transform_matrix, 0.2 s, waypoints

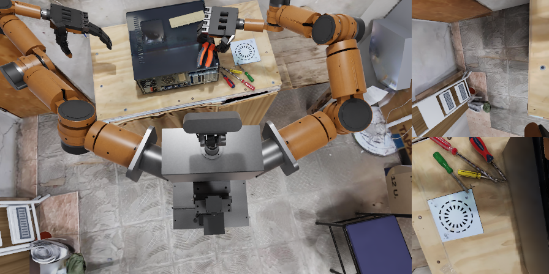R 507 -31 222, 2 2 -100, -74 -67 -3, 38, tips -95 -70 153, -111 -131 145, -83 -143 139, -38 -91 42, -19 -109 35. L 473 591 260, -51 28 -81, 61 -54 -57, 151, tips -94 47 167, -181 206 117, -157 230 115, -36 90 44, -18 109 35. Camera -262 22 1280, 27 0 -96, -4 -100 -1
right matrix: 0.668 -0.744 0.015 0.507 -0.744 -0.668 0.025 -0.031 -0.008 -0.028 -1.000 0.222; gripper: 0.038; thumb: -0.095 -0.070 0.153; index: -0.111 -0.131 0.145; middle: -0.083 -0.143 0.139; ring: -0.038 -0.091 0.042; little: -0.019 -0.109 0.035
left matrix: 0.604 0.612 -0.510 0.473 0.790 -0.544 0.283 0.591 -0.104 -0.574 -0.812 0.260; gripper: 0.151; thumb: -0.094 0.047 0.167; index: -0.181 0.206 0.117; middle: -0.157 0.230 0.115; ring: -0.036 0.090 0.044; little: -0.018 0.109 0.035

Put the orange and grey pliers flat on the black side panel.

right matrix: 0.670 -0.743 0.014 0.507 -0.743 -0.669 0.024 -0.019 -0.009 -0.026 -1.000 0.208; gripper: 0.034; thumb: -0.094 -0.070 0.153; index: -0.110 -0.130 0.145
left matrix: 0.604 0.613 -0.509 0.473 0.790 -0.543 0.284 0.591 -0.103 -0.574 -0.813 0.260; thumb: -0.094 0.046 0.167; index: -0.181 0.206 0.118; middle: -0.157 0.230 0.116; little: -0.019 0.110 0.035
